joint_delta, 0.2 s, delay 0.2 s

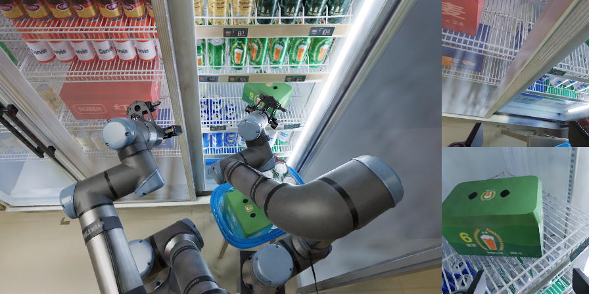R joints -61 -93 -131 -7 51 50, 598 -226 126, 73 -32 -60, -50 -85 -17, 88. L joints -59 -47 -129 -68 65 10, 382 153 235, 56 -16 -82, 16 -94 29, 87. Camera -135 -36 984, 54 0 -84, 3 -100 2

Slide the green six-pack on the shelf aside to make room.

R510261578711405599500 L430503436602496374500
